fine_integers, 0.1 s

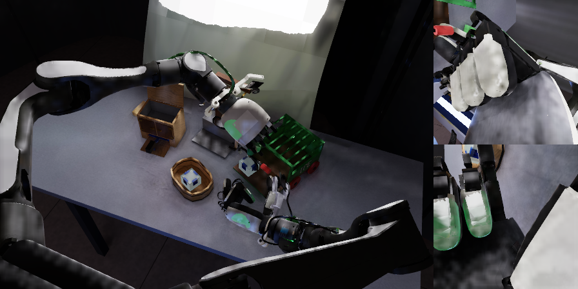R 397 -66 66, 87 36 -32, 40 -91 6, 90, tips 27 131 77, 29 17 88, 26 77 6, 42 73 -5, 58 70 -17. L 460 -46 153, 10 -2 -99, -42 -91 -2, 25, tips 19 -93 72, 21 -47 86, 10 -74 11, 26 -74 1, 43 -74 -10. Camera -126 -221 880, 57 27 -77, 41 -91 0
39738,-6640,6622,-23477,-5502,-17037,8983,2711,13123,7750,2879,1744,8828,2580,7665,633,4247,7309,-529,5806,7041,-1694,46045,-4596,15289,30621,-6768,1640,2458,1888,-9341,7181,2115,-4680,8584,1048,-7378,1087,2638,-7394,85,4274,-7375,-973

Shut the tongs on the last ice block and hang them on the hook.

40398,-5365,7439,-23407,-5541,-17038,9497,2712,13121,7750,2902,1827,8825,2580,7665,633,4249,7309,-527,5806,7041,-1694,46059,-4554,15268,30616,-6762,1627,0,1887,-9357,7183,2115,-4676,8585,1048,-7378,1087,2638,-7394,84,4274,-7375,-974
